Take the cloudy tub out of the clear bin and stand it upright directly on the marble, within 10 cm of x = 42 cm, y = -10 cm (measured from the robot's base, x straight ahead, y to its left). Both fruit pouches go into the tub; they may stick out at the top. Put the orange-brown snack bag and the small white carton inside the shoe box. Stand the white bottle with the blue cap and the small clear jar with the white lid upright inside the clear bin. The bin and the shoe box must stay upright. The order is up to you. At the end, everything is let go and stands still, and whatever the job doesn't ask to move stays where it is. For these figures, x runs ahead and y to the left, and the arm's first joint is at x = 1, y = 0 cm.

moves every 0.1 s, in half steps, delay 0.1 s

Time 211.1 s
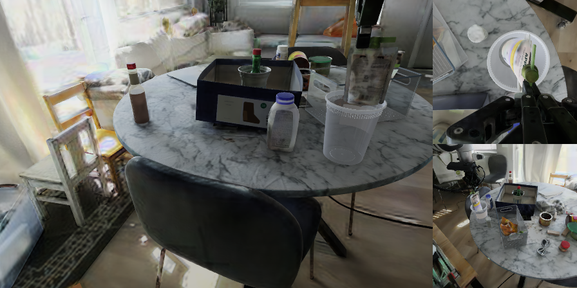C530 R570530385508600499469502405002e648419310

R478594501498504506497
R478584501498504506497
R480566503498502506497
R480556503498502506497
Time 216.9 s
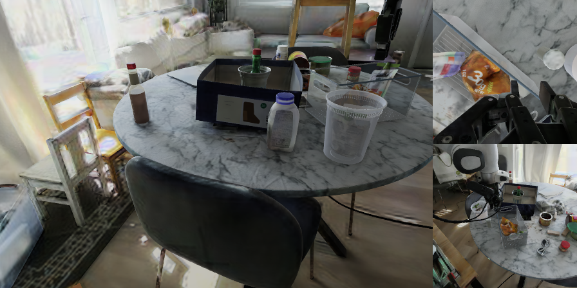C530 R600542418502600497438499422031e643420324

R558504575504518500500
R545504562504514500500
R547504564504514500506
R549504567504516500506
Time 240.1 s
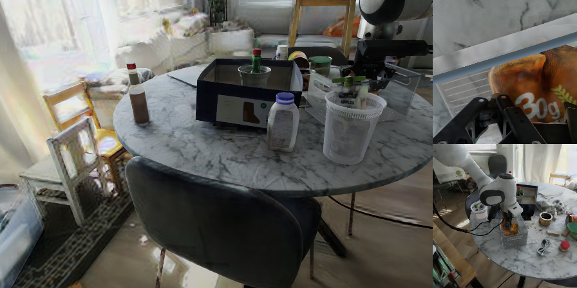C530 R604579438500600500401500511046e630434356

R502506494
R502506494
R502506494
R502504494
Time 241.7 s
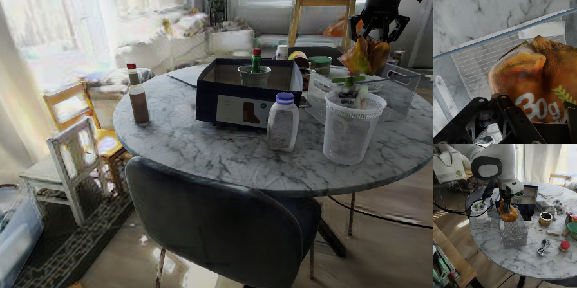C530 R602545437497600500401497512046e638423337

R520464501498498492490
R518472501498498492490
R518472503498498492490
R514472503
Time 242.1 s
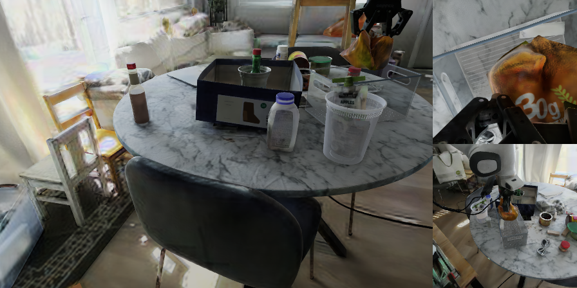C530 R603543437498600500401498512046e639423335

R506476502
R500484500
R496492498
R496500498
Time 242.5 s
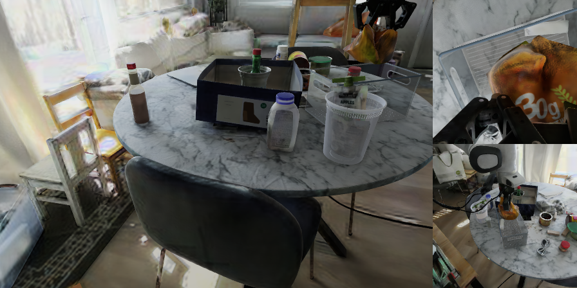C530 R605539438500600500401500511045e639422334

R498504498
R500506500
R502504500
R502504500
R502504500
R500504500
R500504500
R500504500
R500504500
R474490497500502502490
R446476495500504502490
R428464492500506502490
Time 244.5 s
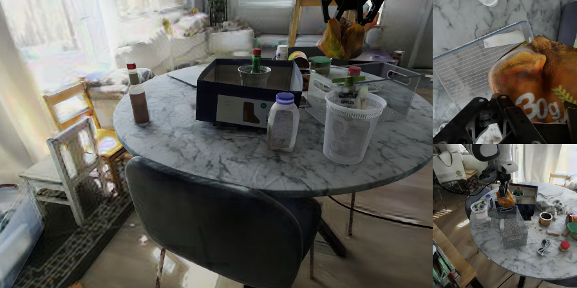C530 R581535433500600500402500519045e634423335

R420498504498508498490
R418498504498508498490
R406496503500510498490
R424498504500506500490
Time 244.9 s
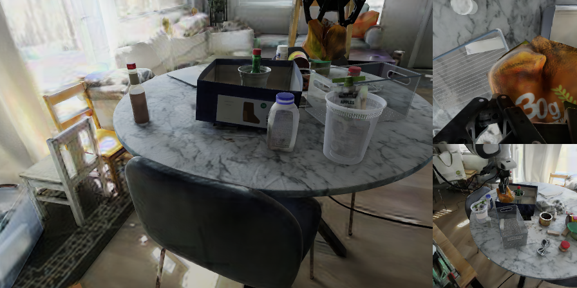C530 R569535432500600500403500523045e631425338

R420498502500506500490
R418498504498508500490
R406496503498510500490
R424496504498508500490
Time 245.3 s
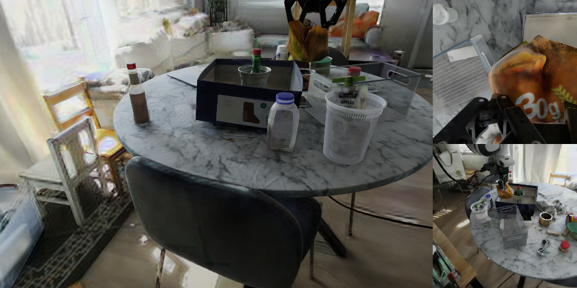C530 R558535431500600501403500526045e627427340

R420506504498508498490
R416516504498510498490
R406522501498510500490
R412546502498508500490
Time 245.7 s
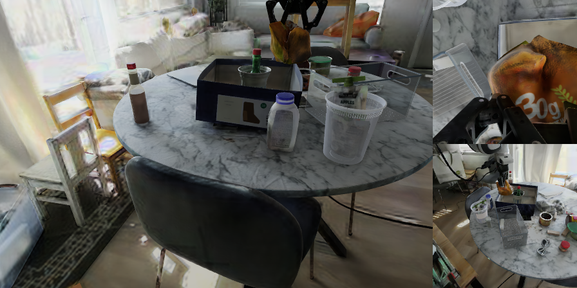C530 R547536430500600500405500530045e622430343

R426568504
R440582507
R455594514
R467598518
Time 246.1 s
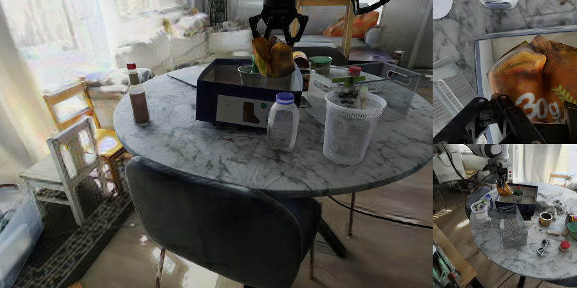C530 R539545428502600498405502532045e616434348

R475598519
R479570517504502504490
R481570515504502504490
R483566513506502504490
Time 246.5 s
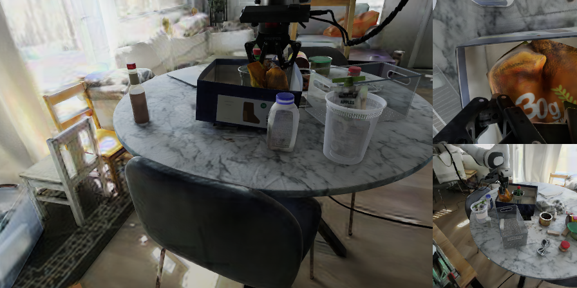C530 R537559428502600498405503532045e611440353

R483566511506502504490
R486560509504502504490
R488554509
R490544509504500504490
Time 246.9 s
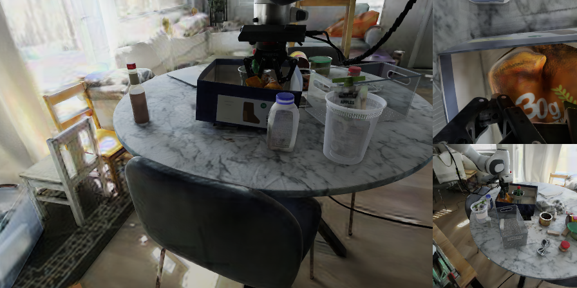C530 R536568428502600498406503533045e609443356

R487536511504500504490
R487530511506500504490
R487522511506500504490
R487518511506500504490
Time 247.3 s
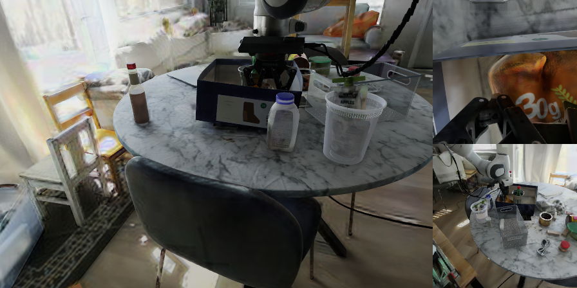C530 R536574428502600498406503533045e607446358

R490518509504502504490
R490518509504502504490
R490518509504502504490
R489516511504502504490
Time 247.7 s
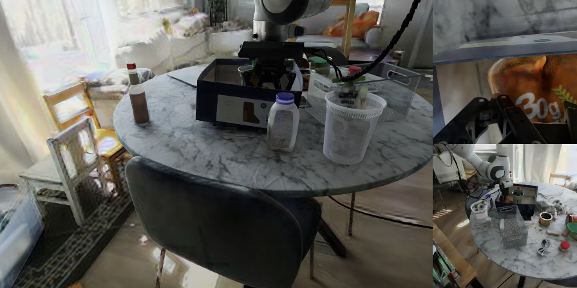C530 R536576428502600498406503533045e607447358

R487512511504502504526
R487508511504500504526
R487504511504500504526
R487502511504500504520
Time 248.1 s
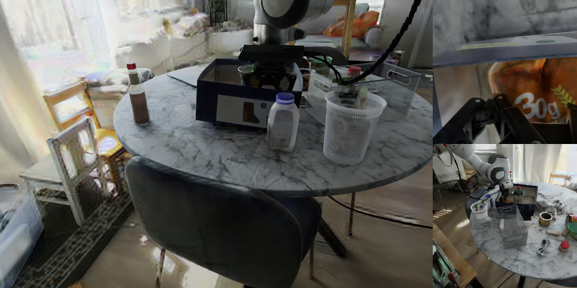C530 R537578428502600498406503533055e606448359

R487502511504500504512
R487502511504500504500
R490502509
R492504508
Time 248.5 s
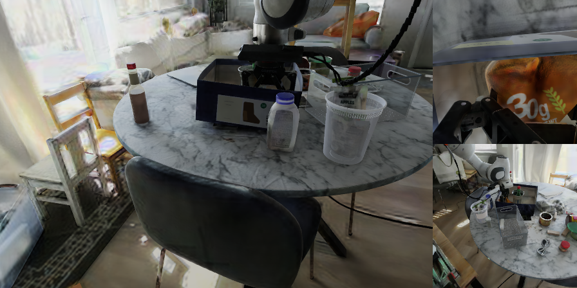C530 R536578429501600499406502533071e606448359

R494502504
R496502502
hold
hold
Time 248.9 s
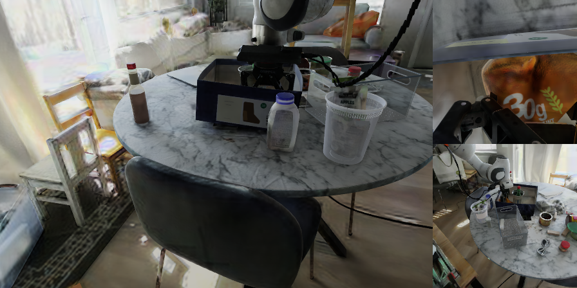C530 R535578430501600500406501533071e606448359

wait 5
R502452500
R500408500
R502364498498504502500
R511334489494506500500
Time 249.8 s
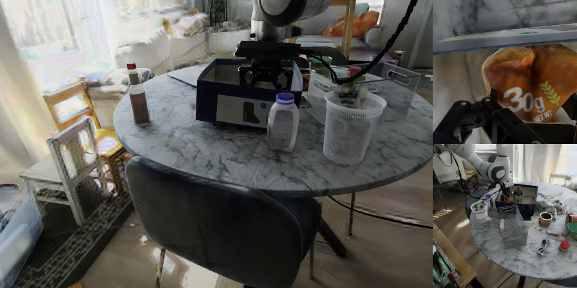C530 R534574432499600501406499533071e607447358

R517322481486512501500
R523324475478518505500
R543356472470526508495
R563388473465530510495
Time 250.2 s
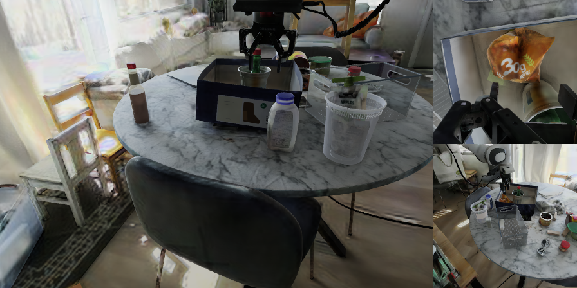C530 R534550432498600498408499538071e612439353

R582430472461532512486
R590458472459534514490
R596480469457534514482
R600490463459532516491
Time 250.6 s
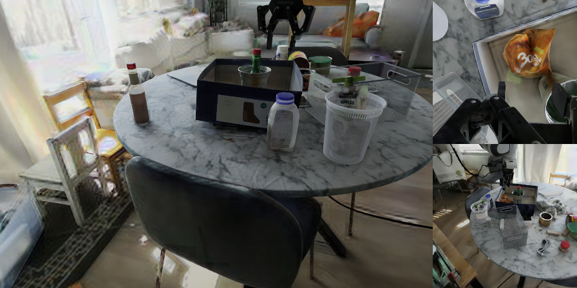C530 R544539433491598484416501554057e619435352

R578492462467522512492
R578490458469522514491
R580486454467524514491
R566484455471518515493
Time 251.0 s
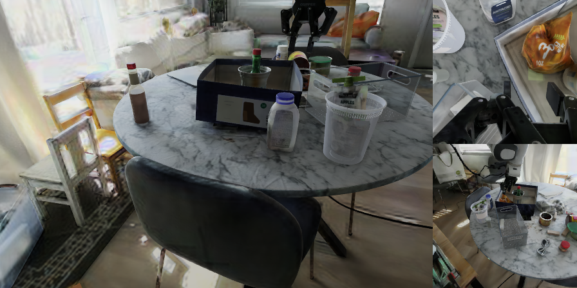C530 R557540433483594472425507566043e624434353

R574484458469522516492
R578486458467526518491
R580492458463530518483
R580496460461534520491
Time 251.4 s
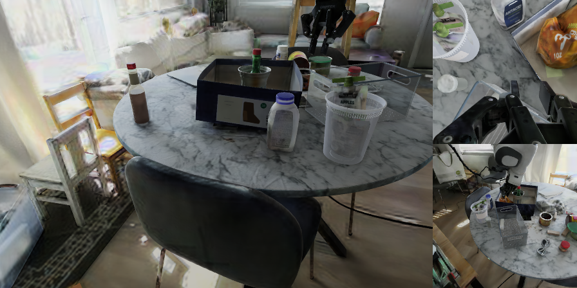C530 R568541431474589462435513575030e628433354

R568516461463532520490
R556536465467530520500
R540544468473522519500
R517562471475518517500
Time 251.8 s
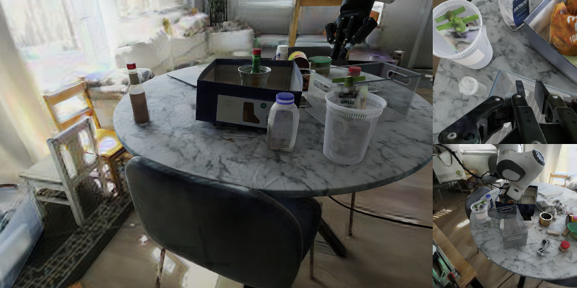C530 R580545429462581455448521583020e632434357

R501572474477516515500
R489574479481514515500
R487580485487510513500
R488586491493506512500
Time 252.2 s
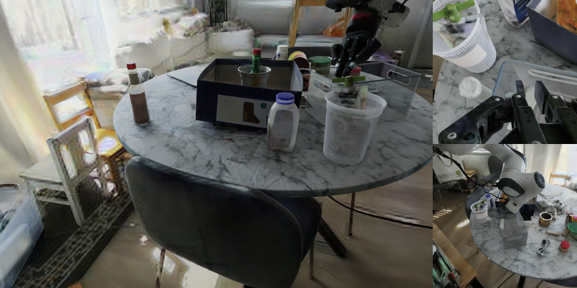C530 R583557427456575450454528584020e633438363

R490560496497504510500
R488556497499502510500
R486550501499502510500
R486542503501502510500
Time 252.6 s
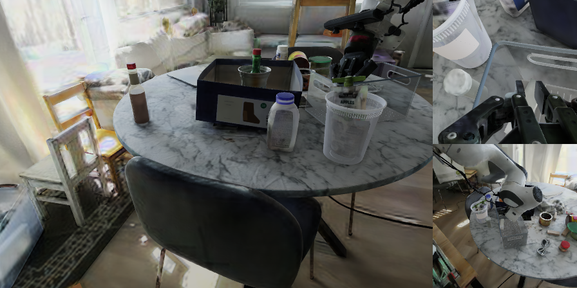C530 R583569426455573449455530584020e631443368

R484540503501502510525
R484536503501502510525
R482530503501502510522
R482522503500502508514
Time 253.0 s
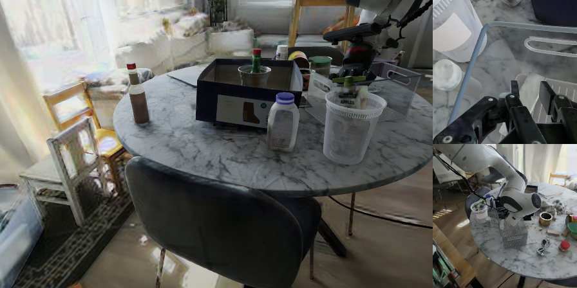C530 R583576425454573449455530584035e630446371

R482516501500502508505
R482512501501502510500
R482510499501502510500
R484506499501502510500
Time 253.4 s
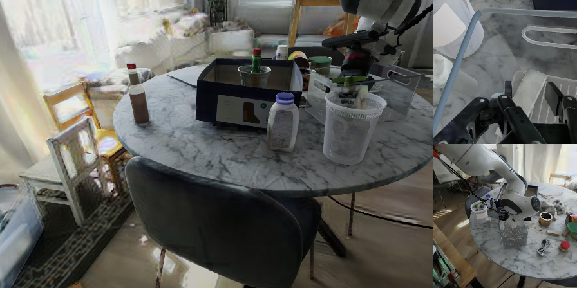C530 R583580425454573449455530584044e630448373

R484504493502502508500
R483504489502502508500
R483500489502502508500
R485498489502502508500
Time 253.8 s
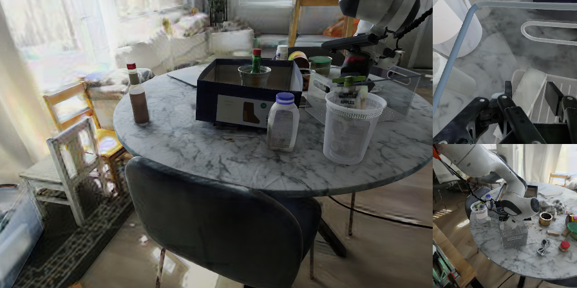C530 R583581425454573449455530584044e630449373

R487496489502502508500
R487494489502502508500
R487494489502502508500
R487494489502502508500
R490494492500502508500
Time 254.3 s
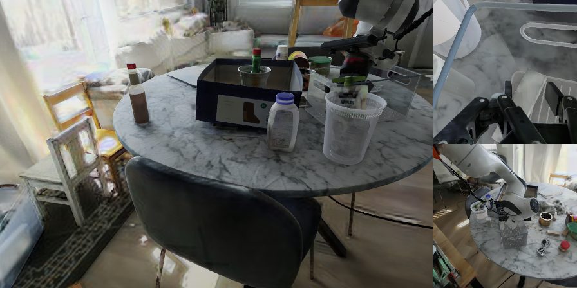C530 R582582425454573449454529584044e629449373

R494494492
R498492494
R502492496
R502492498
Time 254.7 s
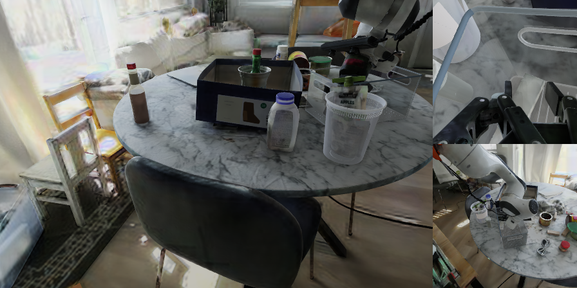C530 R581582424451571450454528584044e630449373

R502492498
R502494498
R500496498
hold
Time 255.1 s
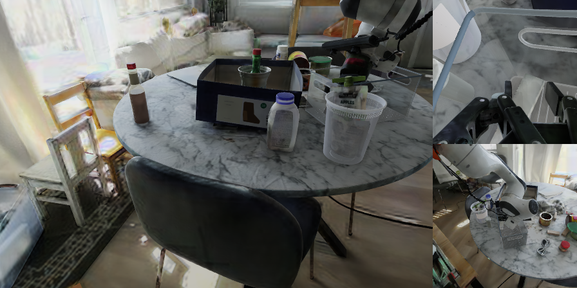C530 R581581424451571450454528584044e630449373

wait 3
R502508498
R502514498
R502522498
R502528498
R502528502
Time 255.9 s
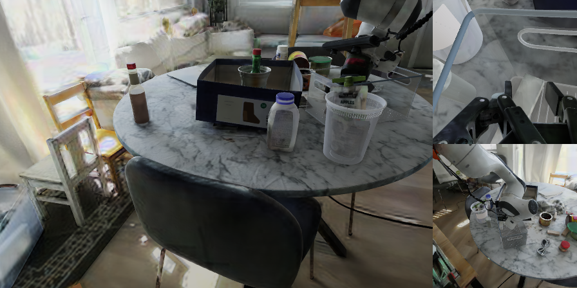C530 R581581423451571450454528584044e630449373

R502526504
R500524508502500500487
R499522512502500500487
R497522514502500498476
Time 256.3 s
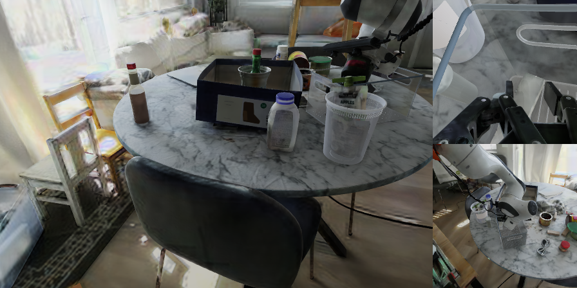C530 R581582422451571449454529584037e630449373

R497522518502502498485
R497522518502502498468
R497522516502502498477
R497520516502500498485
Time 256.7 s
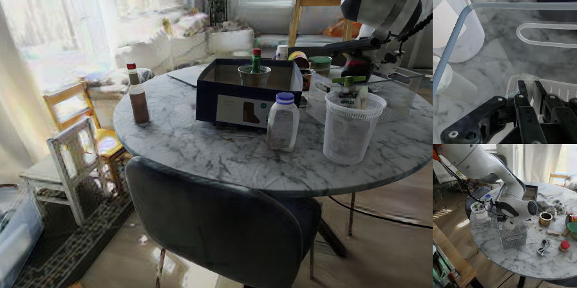C530 R581582422451571449454528584010e630449373

R499524512502500498494
R499524512
R499524512
R499524512
R499524512
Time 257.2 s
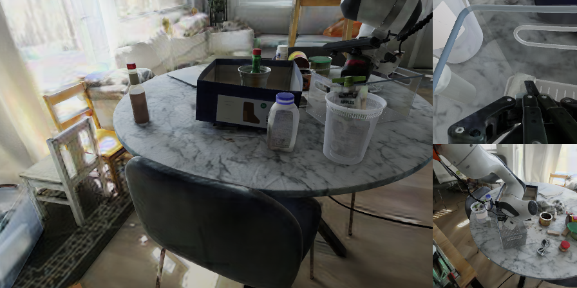C530 R581582423451571450454528584000e630449373

R499524510
R500524508
R502524508
R504502506
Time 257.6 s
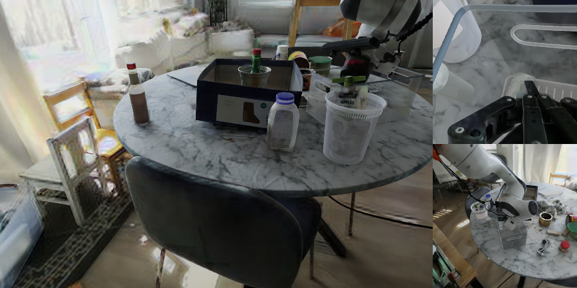C530 R581582424451571450454528584000e630449373

R508478506
R510440504
R512404507
R512360505
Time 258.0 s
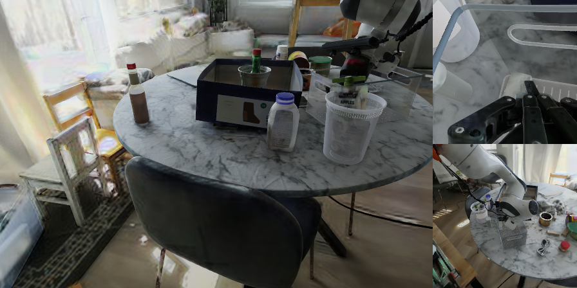C530 R581582425450571451454527585000e630448373

R514326499
R516352491
R519348483494498498500
R521348477494498496500
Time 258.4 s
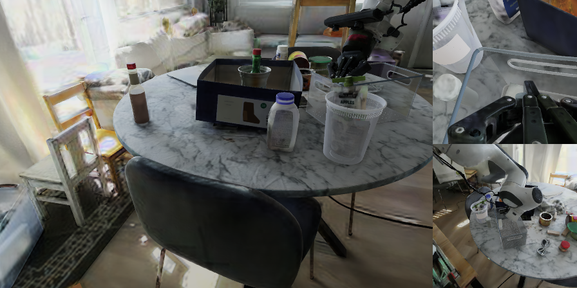C530 R580565428450572452455525586000e632442367

R521382473492498496500
R521412475494498496500
R519444473494498496500
R519466473492498496500
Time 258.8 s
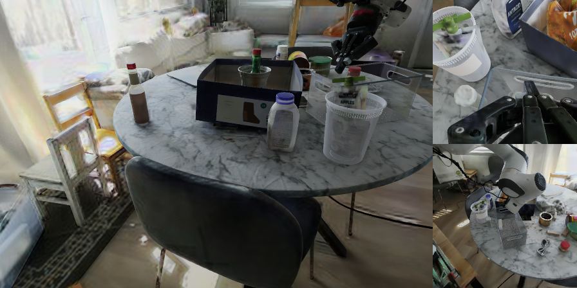C530 R581552429449572453455524586000e634437362

R519474471492498496500
R517472473492498496500
R515472479494498496500
R509476486
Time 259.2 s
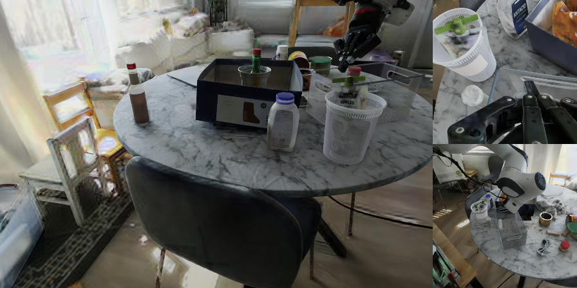C530 R582551426450571450454527585000e634436361

R504484492
R500494496
hold
R500506500
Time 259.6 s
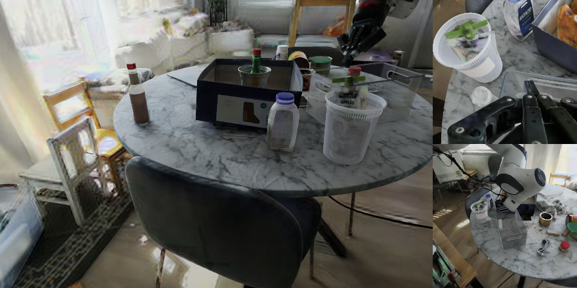C530 R583547425451572450454528584000e635434359

R498506502
R498504504
R498504506
R498504506
R498504506
R498504506
R498504506
R496534498500492494537
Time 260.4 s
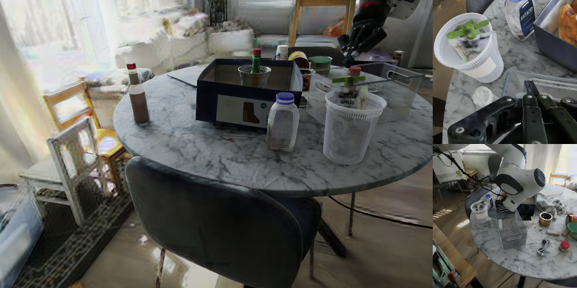C530 R583548424451571449455529584000e635435359

R494562492501484488537
R493584488501480484535
R488600495501484486526
R488606501502490492518
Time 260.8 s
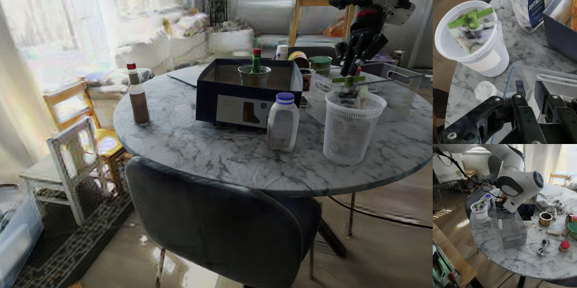C530 R584554422459573446451532581024e633437361

R492602510502494496509
R497594514
R497572516
R495558516
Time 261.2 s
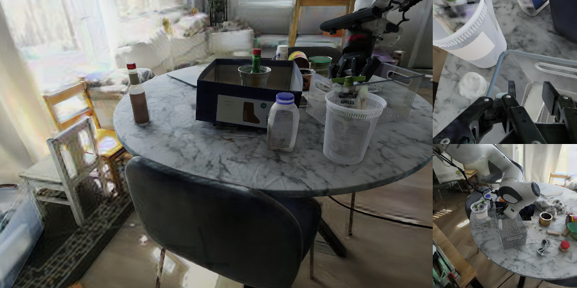C530 R583568420463574444450535579037e630442366

R493548516
R491540516506500502500
R489530513506500504500
R489526511504500504500
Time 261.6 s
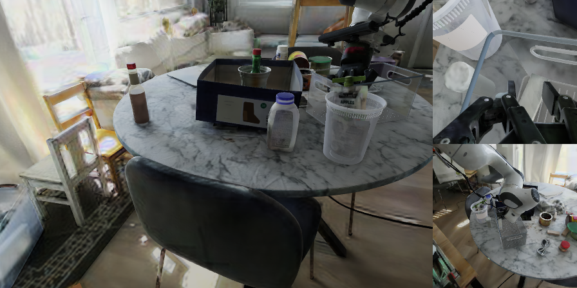C530 R584575421464574444450535579037e629446370

R488524509504500504500
R488524509504500504500
R488524509504500504500
R486524507504500504500
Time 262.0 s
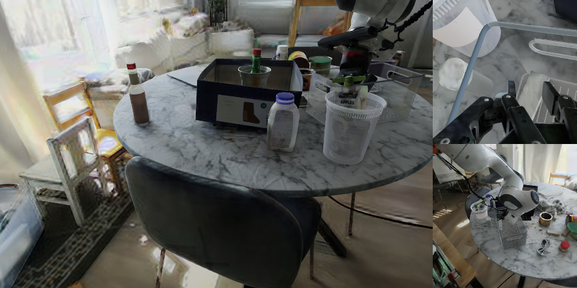C530 R584578420464575444450535579037e628447371

R486524503504500504500
R486520503504500504500
R486514505504500504500
R488510505504502506500
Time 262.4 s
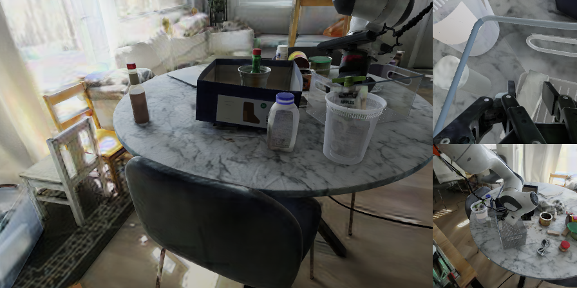C530 R584580420465575444449535579037e628448371

R488508507504502506500
R488506507504502506500
R488506507504502506500
R488506505504502504500
